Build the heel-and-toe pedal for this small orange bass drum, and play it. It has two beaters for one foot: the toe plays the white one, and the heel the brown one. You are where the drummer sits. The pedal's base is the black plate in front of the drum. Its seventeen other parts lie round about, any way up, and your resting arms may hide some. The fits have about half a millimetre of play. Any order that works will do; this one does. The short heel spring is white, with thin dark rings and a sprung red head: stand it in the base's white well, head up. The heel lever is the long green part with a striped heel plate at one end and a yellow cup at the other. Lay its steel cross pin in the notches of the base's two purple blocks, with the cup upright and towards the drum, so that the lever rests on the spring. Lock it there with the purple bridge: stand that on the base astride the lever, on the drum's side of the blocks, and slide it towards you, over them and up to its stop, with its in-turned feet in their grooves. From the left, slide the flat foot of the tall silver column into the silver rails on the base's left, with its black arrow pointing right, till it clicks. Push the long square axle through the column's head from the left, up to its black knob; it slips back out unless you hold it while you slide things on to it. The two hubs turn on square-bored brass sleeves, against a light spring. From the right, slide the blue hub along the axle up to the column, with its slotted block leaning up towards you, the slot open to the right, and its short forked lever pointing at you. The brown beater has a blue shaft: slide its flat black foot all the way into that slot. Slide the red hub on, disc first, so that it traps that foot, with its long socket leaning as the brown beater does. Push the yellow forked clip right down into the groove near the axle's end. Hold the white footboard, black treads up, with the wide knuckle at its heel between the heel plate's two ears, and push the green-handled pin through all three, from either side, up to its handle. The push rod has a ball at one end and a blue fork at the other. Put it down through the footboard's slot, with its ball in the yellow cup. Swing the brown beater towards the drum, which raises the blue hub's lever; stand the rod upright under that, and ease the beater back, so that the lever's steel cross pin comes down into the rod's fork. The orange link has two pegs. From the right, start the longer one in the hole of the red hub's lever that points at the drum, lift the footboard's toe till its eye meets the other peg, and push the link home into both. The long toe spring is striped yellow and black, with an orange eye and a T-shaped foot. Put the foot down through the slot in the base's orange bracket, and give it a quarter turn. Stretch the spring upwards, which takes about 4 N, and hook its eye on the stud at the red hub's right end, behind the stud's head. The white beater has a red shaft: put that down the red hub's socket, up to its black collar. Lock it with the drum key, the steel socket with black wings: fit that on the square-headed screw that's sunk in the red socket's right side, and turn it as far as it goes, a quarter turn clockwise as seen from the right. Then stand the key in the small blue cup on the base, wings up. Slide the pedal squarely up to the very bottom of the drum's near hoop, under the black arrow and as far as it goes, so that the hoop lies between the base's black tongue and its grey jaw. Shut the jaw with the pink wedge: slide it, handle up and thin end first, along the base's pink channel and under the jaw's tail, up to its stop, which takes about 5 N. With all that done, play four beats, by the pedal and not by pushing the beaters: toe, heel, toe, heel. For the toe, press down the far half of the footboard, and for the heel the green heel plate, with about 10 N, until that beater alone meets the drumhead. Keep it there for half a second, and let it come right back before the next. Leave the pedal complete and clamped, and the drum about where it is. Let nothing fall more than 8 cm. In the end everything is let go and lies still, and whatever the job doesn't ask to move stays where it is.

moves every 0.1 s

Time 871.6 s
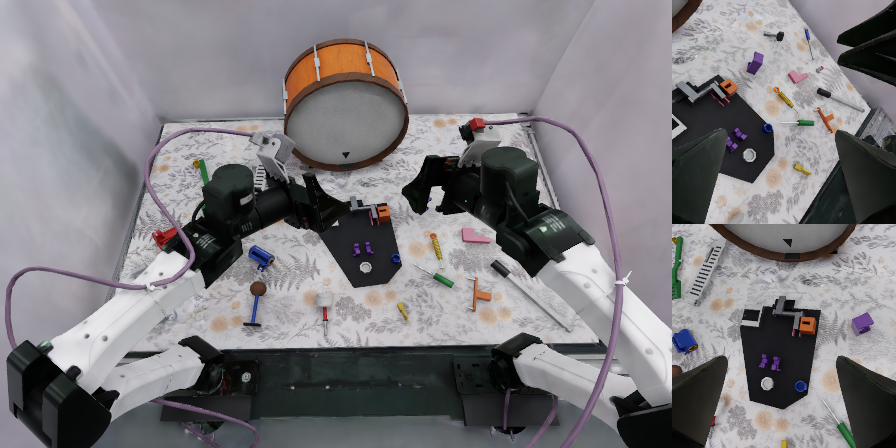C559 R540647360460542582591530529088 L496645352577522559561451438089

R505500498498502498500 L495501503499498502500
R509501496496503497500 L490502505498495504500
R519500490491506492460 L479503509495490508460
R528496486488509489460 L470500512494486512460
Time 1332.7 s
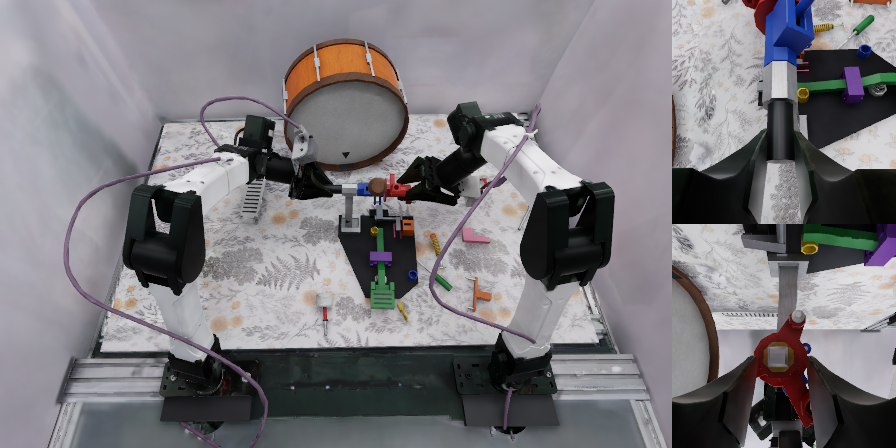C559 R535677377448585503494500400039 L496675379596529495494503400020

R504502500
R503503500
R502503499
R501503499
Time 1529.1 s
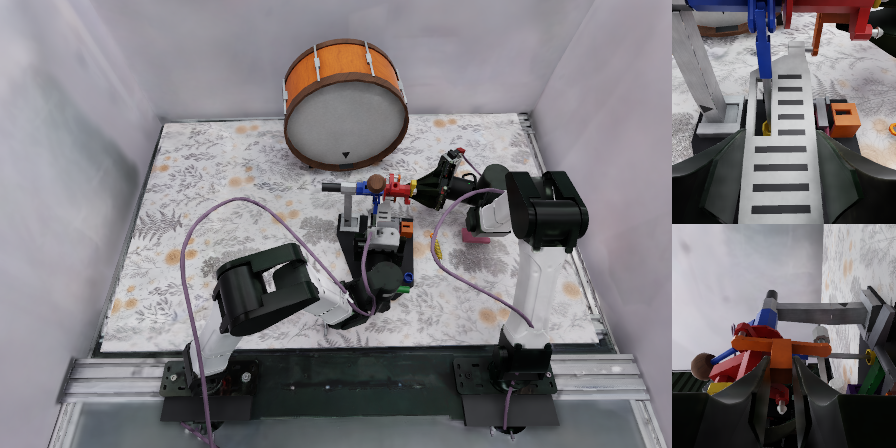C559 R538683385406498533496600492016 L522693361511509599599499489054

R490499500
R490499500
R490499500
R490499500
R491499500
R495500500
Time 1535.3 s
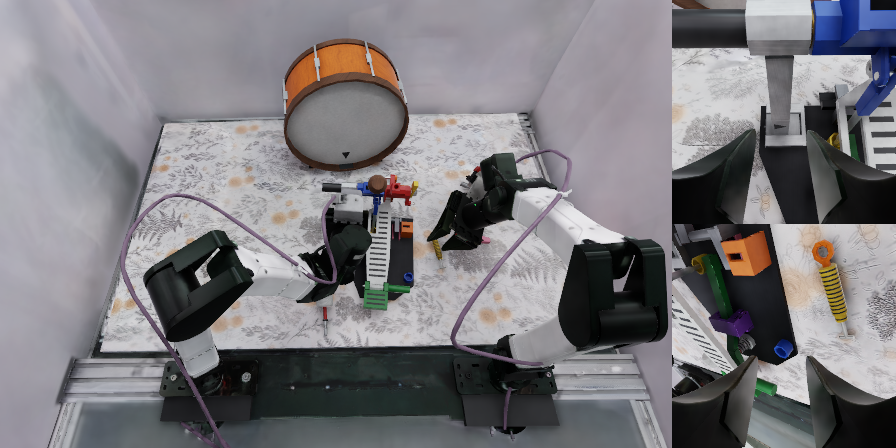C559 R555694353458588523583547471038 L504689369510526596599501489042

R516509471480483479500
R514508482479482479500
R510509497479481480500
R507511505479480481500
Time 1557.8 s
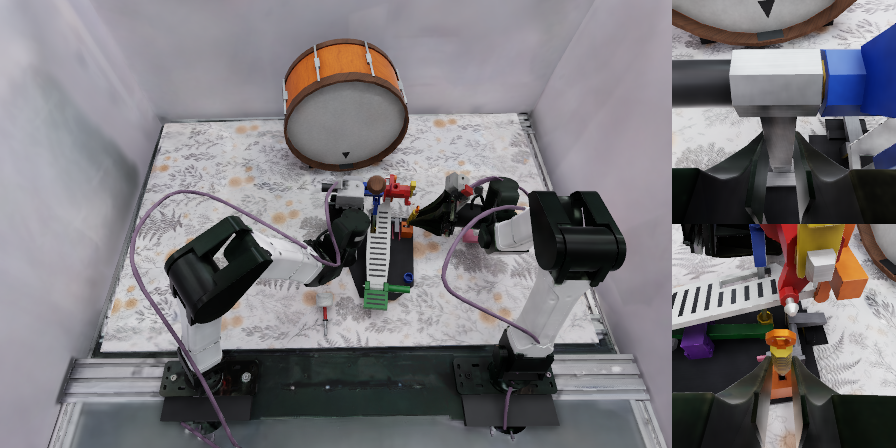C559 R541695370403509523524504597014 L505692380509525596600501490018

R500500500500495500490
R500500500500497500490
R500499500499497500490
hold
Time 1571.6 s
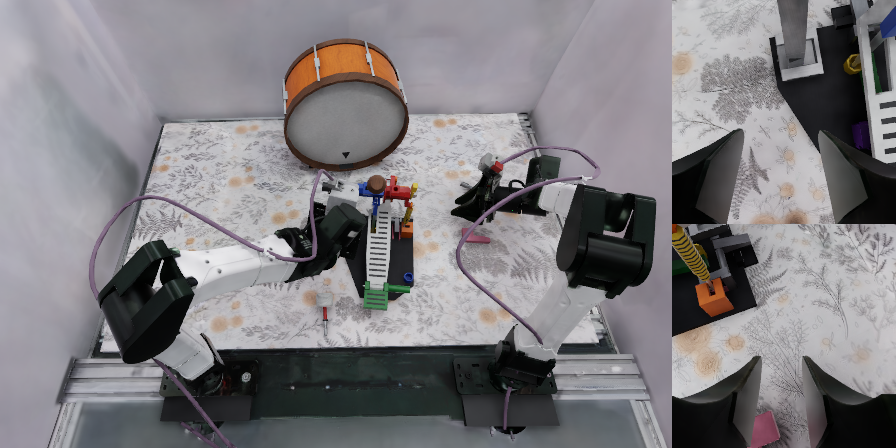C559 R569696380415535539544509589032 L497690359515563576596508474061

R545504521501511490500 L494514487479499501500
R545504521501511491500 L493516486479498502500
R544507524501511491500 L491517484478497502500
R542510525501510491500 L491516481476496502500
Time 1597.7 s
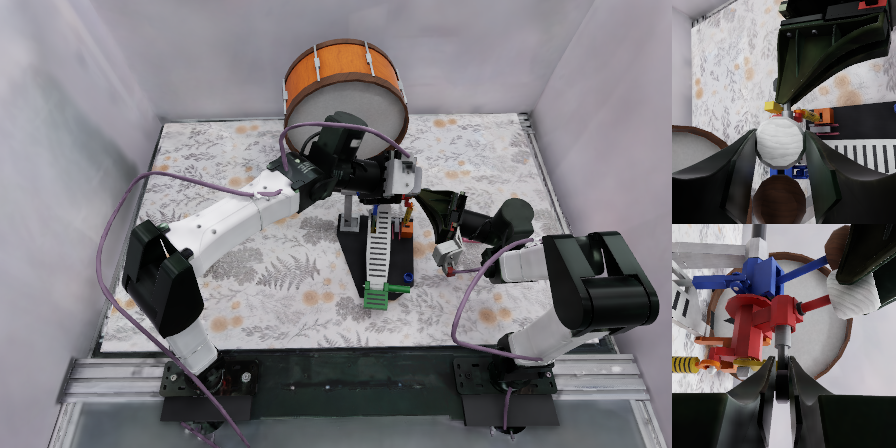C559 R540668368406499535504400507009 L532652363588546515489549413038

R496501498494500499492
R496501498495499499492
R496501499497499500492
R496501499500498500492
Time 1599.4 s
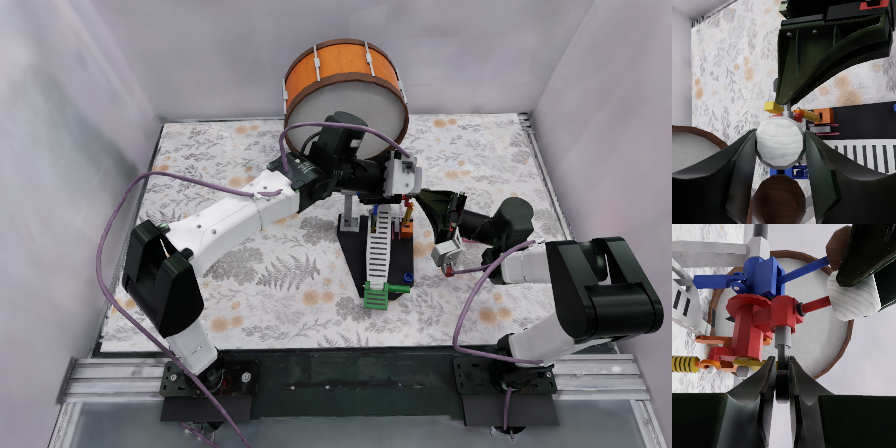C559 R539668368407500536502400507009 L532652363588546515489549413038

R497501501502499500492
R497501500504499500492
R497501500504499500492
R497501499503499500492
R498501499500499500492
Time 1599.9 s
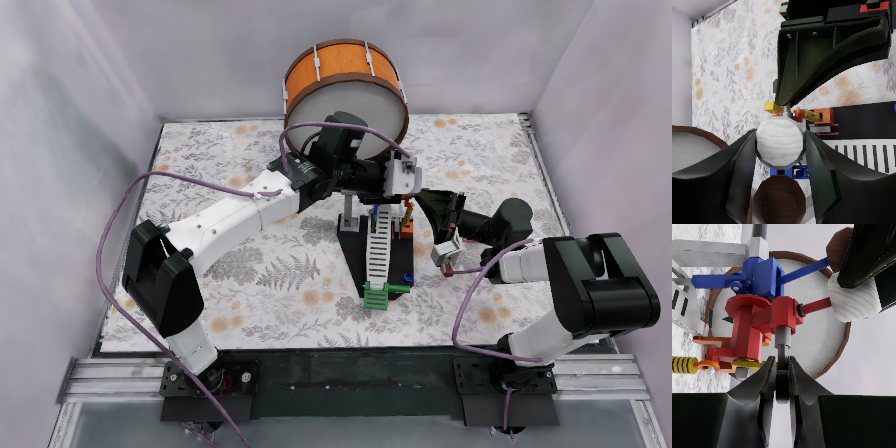C559 R539668368406499535503400505009 L532652363588546515489549413038

R498501499498499500493
R498501499
R498500499497499500493
R498500499
R498500499
R498500499
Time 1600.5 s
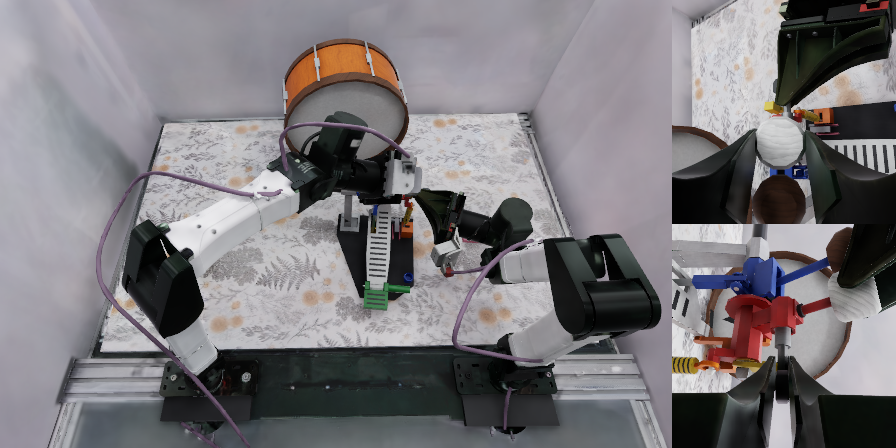C559 R539668368406500535502400506009 L532652363588546515489549413038

R498500499
R498500499
hold
hold
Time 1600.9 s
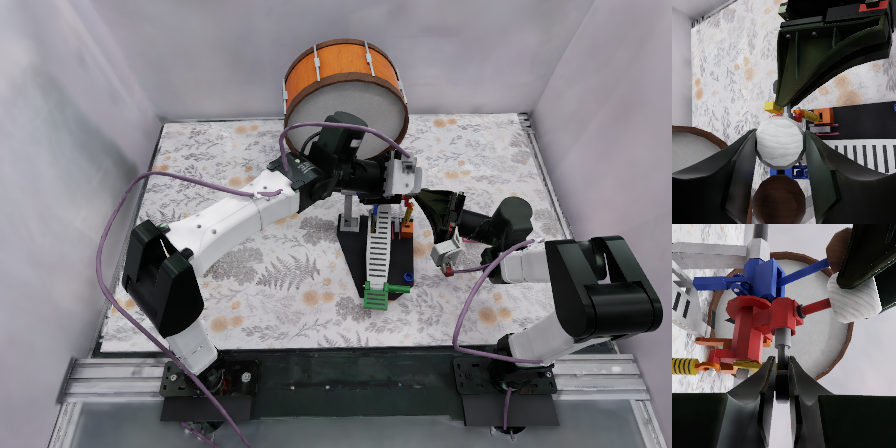C559 R539668368406500535502400507009 L532652363588546515489549413038

hold
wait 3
R499499500
R497499500
R496499500
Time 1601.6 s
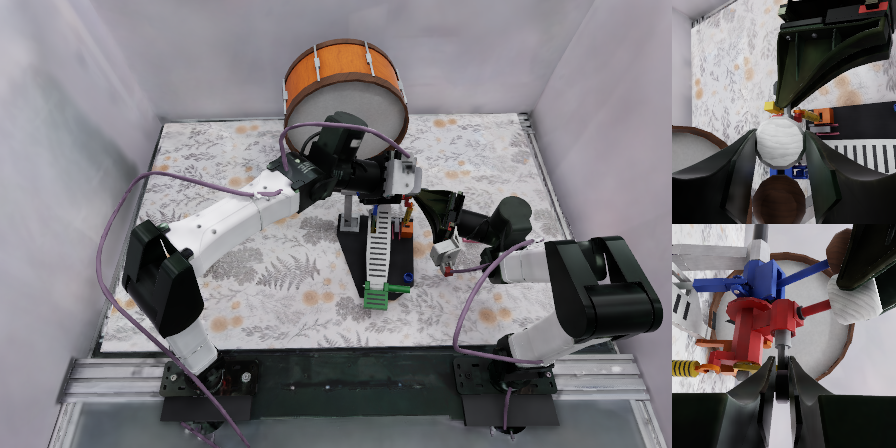C559 R538668368406500535503400508009 L532652363588546515489549413038

R496499501
R496499501
R497499500
R497499500
R497499500
R497499500
R497499500
R497499500
R497499500
R497499500
R499500500500500499492
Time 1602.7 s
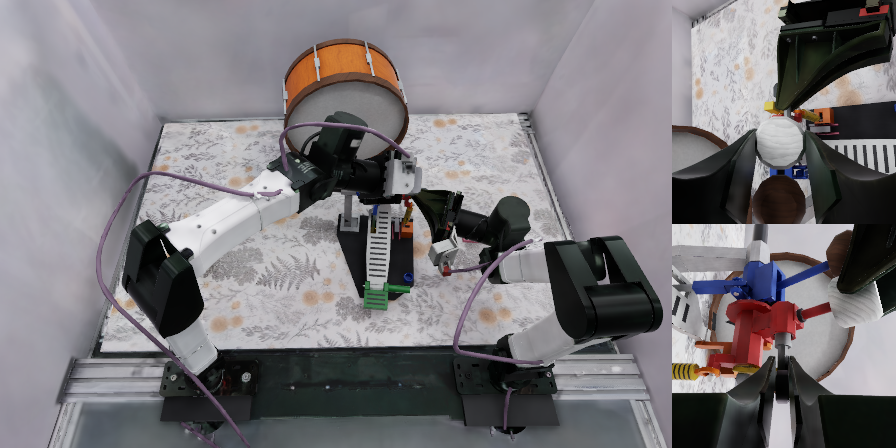C559 R538668368407500535503400508009 L532652363588546515489549413038

R501500501498500499493
R500500501492500499492
R500500501487499499493
R501500502481500500493
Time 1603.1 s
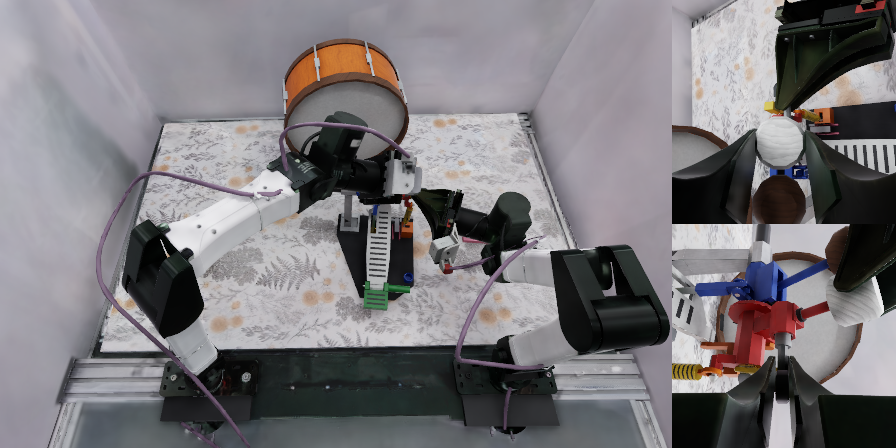C559 R538668368407504536502401517009 L532652363588546515489549413038

R502501502476500501493
R502501502474499502493
R502501501472499503493
R502501501472499503493
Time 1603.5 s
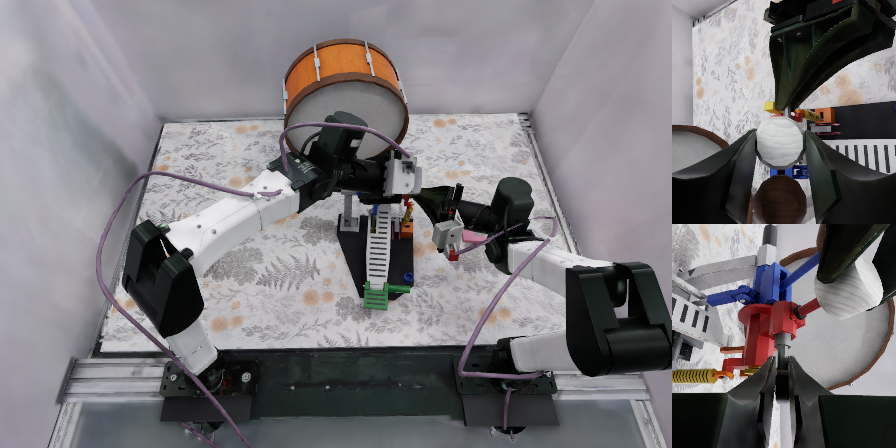C559 R538667368406510534504407537009 L532652363587546516490549414038

R502501501471499503493
R502501500471499503493
R502501500471499503493
R502501500472499503493
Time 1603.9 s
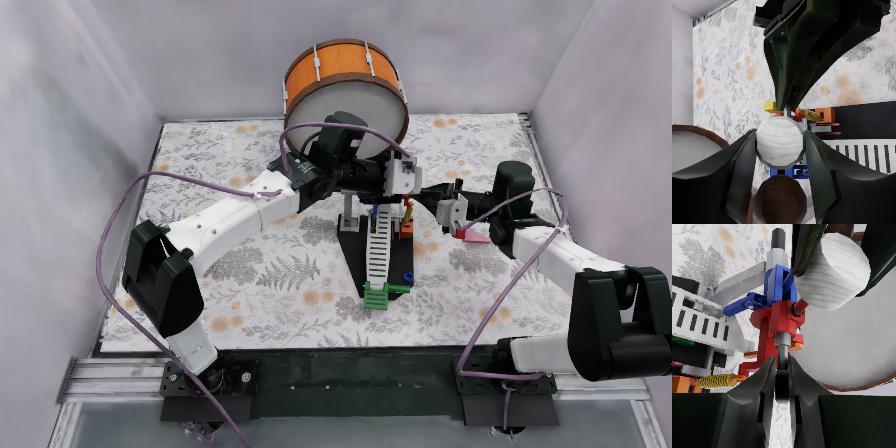C559 R538667368406517529506424565009 L532652363587546516490549414038

R502501500472499503493
R502501500472498504493
R502501500472498504493
R502501500472498504493
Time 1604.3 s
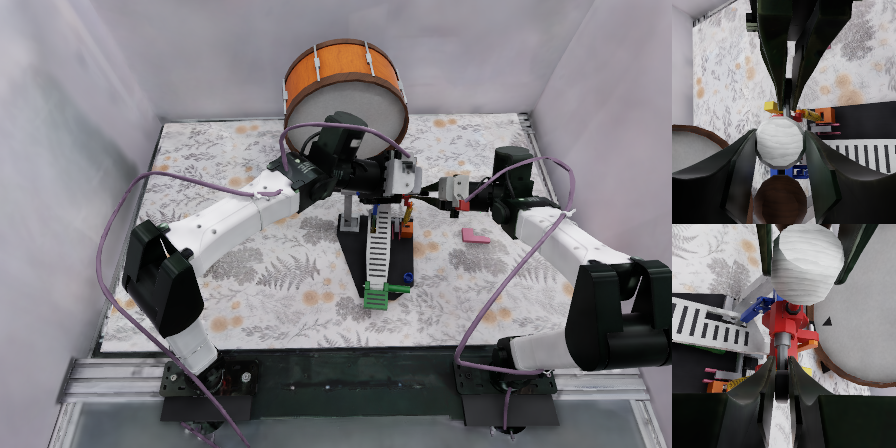C559 R538667368405522523508446584009 L532652363587546516490549414038

R503501500473498504493
R503501500473498505493
R503501500473498505493
R503501500472498505493
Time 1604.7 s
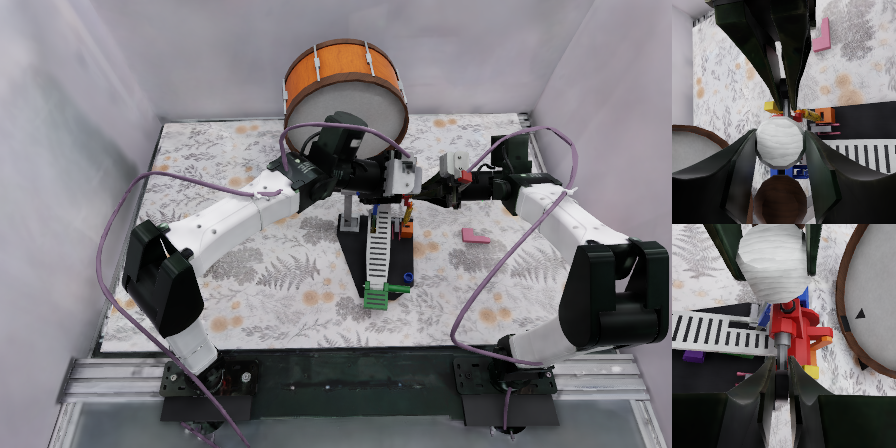C559 R538667369405526516508471595009 L532652363587546516490549414038

R503501500472499505493
R503501500473499505493
R503501500473499506493
R503501500475499506493
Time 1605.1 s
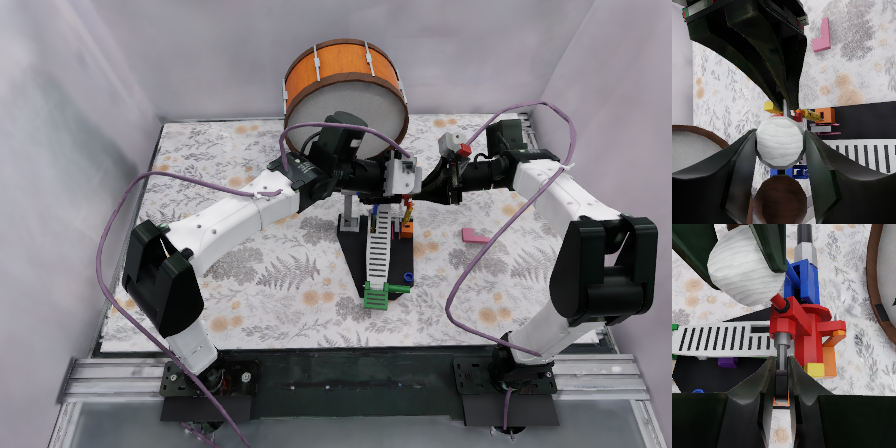C559 R538667369404527508508499600009 L532652363587546516490549414038

R503501500477499506493
R503501500480499505493
R503501500482500505493
R502500500486500505492
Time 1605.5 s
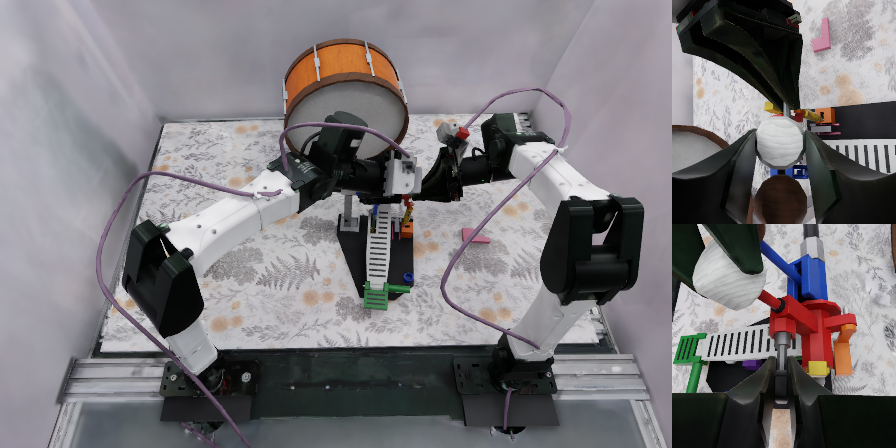C559 R538667369404526503508519598009 L532652363588546516490549414038

R502500500489500505493
R503500500492500505493
R503500501494500505493
R503500501496501505493
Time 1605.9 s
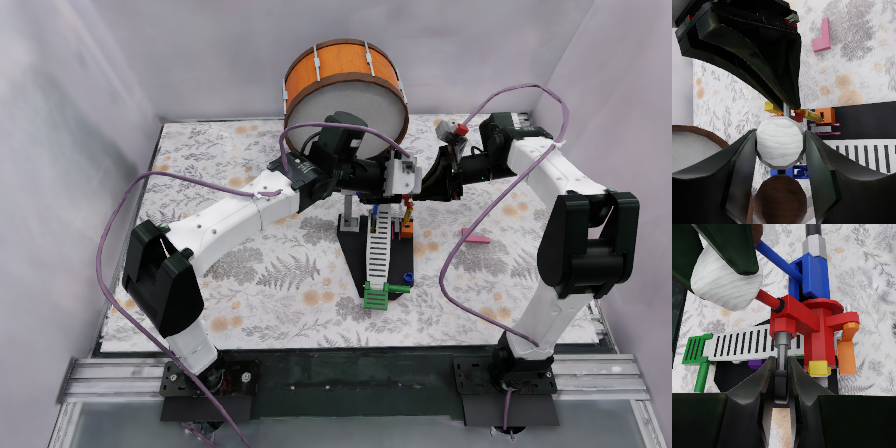C559 R538667369404526501507523597009 L532652363588546516490549414038

R502500501496501505493
R502500501496501505493
R502500501496501505493
R501499500497501505493
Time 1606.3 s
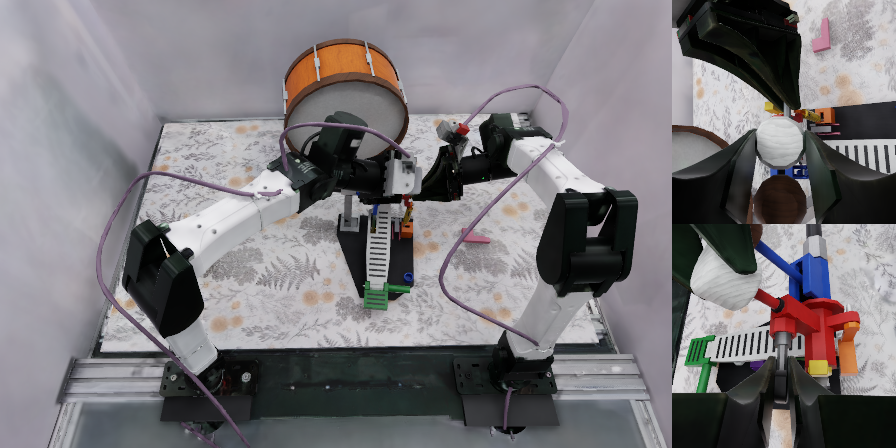C559 R538667369403524500507525597009 L532652363588546515490549414038

R500499500498500503493
hold
hold
hold
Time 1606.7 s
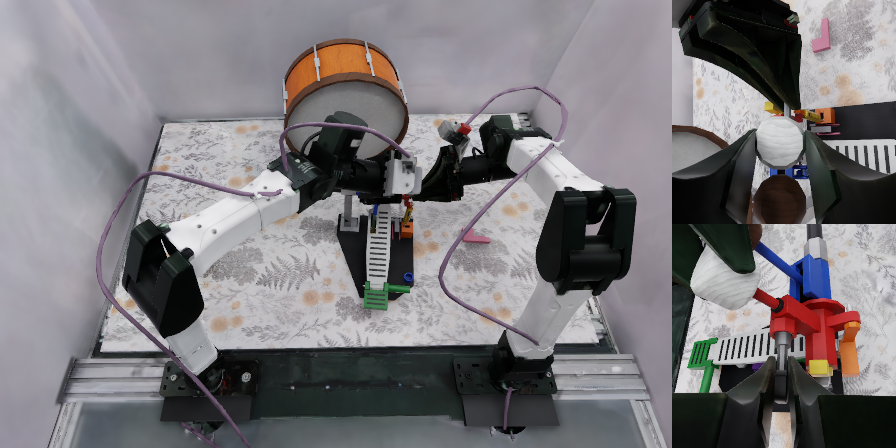C559 R538667369403522500506527596009 L532652363588546515490549414038

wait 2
R500500500502500499492
R500501500504499498492
R501501499507499497492
R501500499511499496492
R504500500513499495492
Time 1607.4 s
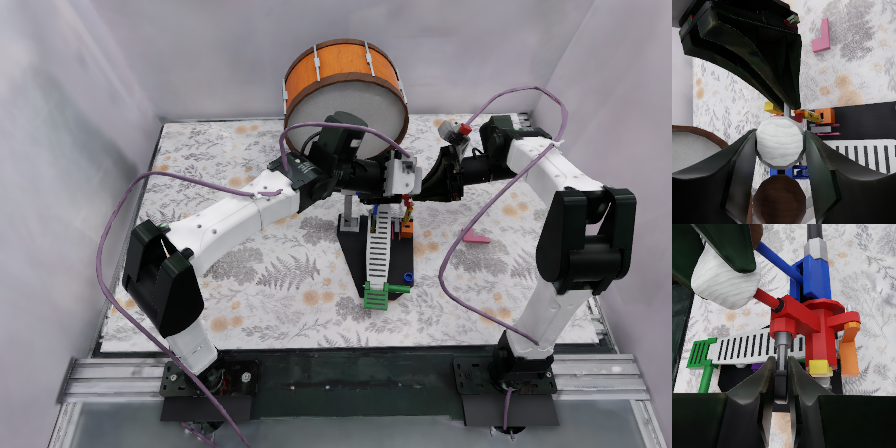C559 R538667369403522500506526596009 L532652363588546515490549414038

R506500500514499494492
R509500499513500494492
R511500499512500494492
R514501499511500494492
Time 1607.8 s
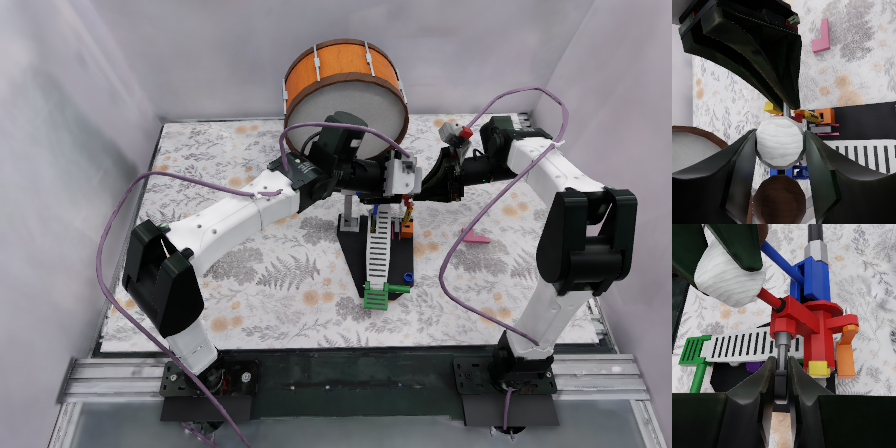C559 R538667369402522500504520598009 L532652363588546515489549414038

R516501498509501494492
R519501498507501494492
R519501499505502494492
R520501499503502494492
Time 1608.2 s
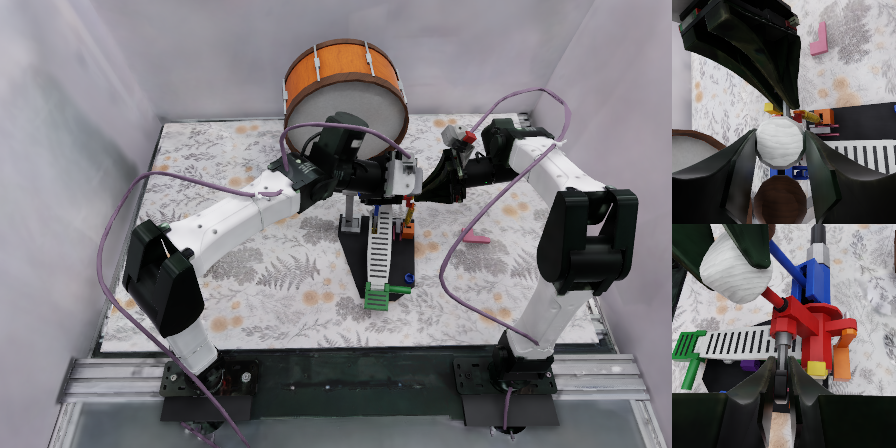C559 R539667368402522499502514599009 L533652362588545514488549414038

R521501500503503494492 L498500503
R520502501502503494492 L497500503
R519502501502503494493 L497500503
R518502502502503494493 L496500503
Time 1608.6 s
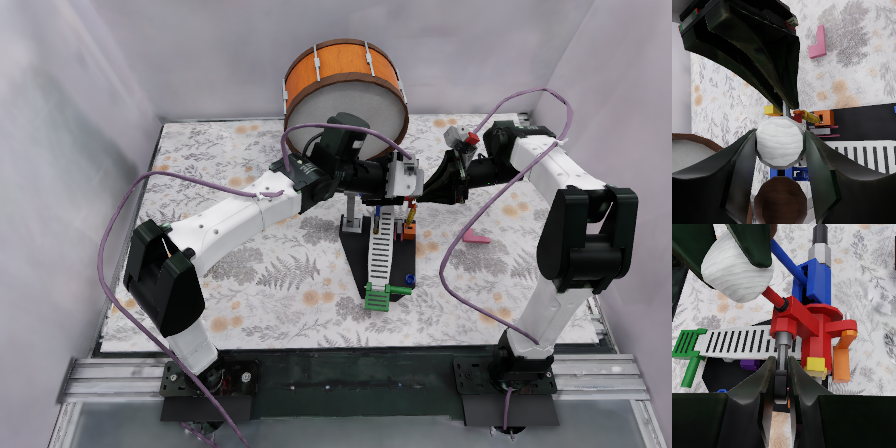C559 R540667367402522499502513599009 L533652362588545513488549414038

R517501502502503494493 L495500504
R517501502502504494493 L495500504
R517502502502504493492 L495500504
R517502502501504493493 L495500504
R517502502501504493492 L495500504
R513501502502504493493 L495500504
R510501502502504493493 L495500504
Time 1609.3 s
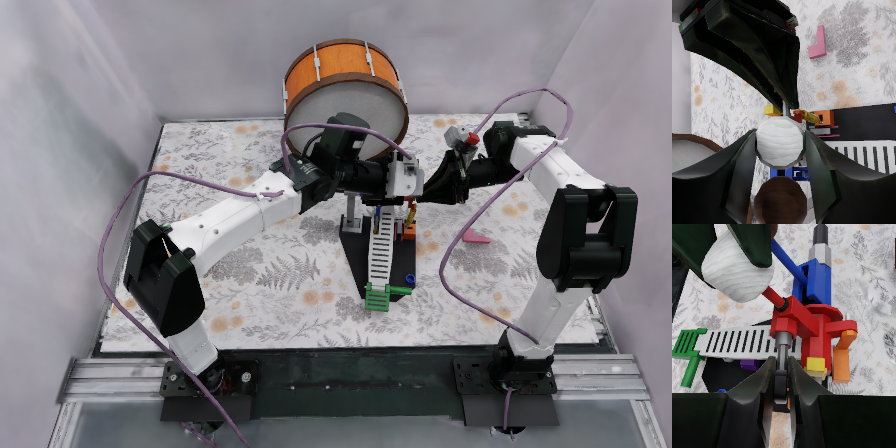C559 R540667367402521499502513599009 L534652362589545513488549414038

R510501502502504493493 L495500504
R507501502504503493493 L495500504
R504501501505503493493 L495500504
R503501501505503493493 L495500503
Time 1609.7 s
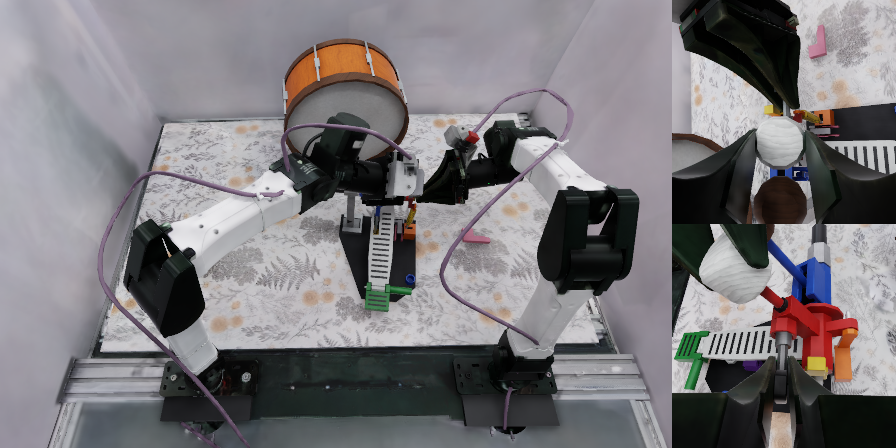C559 R540667367402521500503516599009 L533652362588545513488549414038

R503501501506502493493 L496500503
R503501502508502493493 L496500503
R503501501509501493493 L496499503
R503501501510501493493 L496500503
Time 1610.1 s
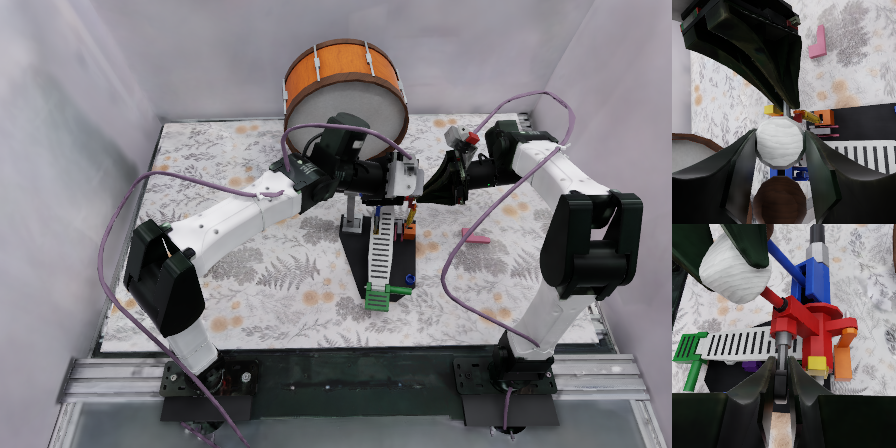C559 R540667367402521501505516599009 L533652362588545513488549414038

R503501501510501493493 L496500503
R504501501509501493493 L496500503
R504501502508501493493 L496500503
R504501502508501493493 L496500503
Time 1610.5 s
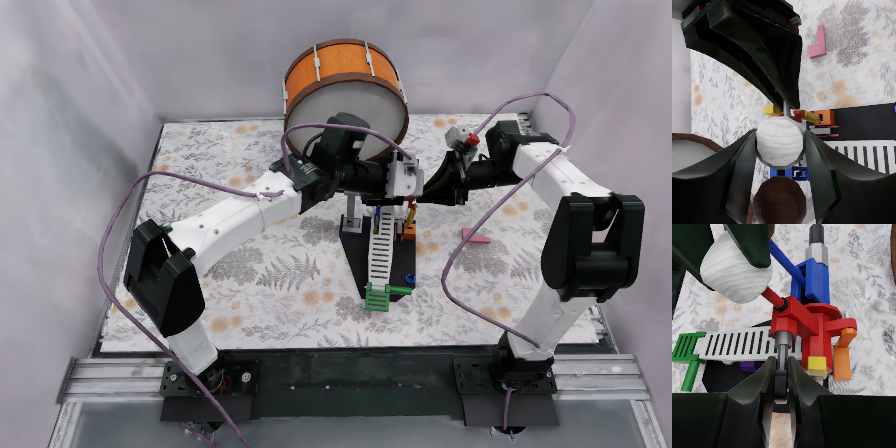C559 R540667367402521502505514599009 L533652362588545513488549414038

R504501502508501493493 L496500502
R504501502507501493493 L496500503
R504501502505501494493 L496500503
R503501502503501496493 L496500503
